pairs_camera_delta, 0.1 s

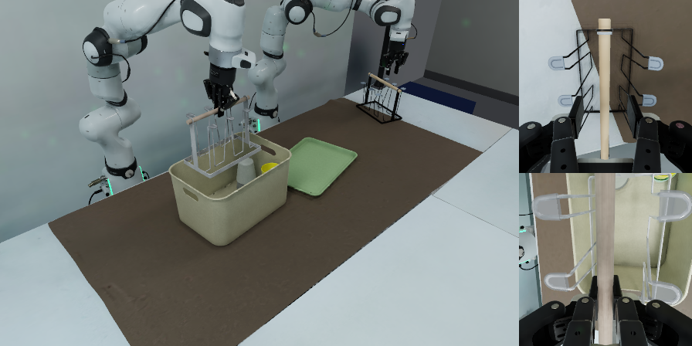R -124 -188 1214, -15 72 67, 71 55 -44, 15. L 645 -490 1932, 0 83 56, -92 22 -32, 48. Camera 935, 0 -82 -57

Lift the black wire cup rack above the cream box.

R: position x=+0 y=+0 z=+0 rotation rx=+0.0 ry=-0.1 rz=-0.1 grip=-15 | L: position x=+2 y=+2 z=+0 rotation rx=+0.0 ry=+0.1 rz=+0.3 grip=+1
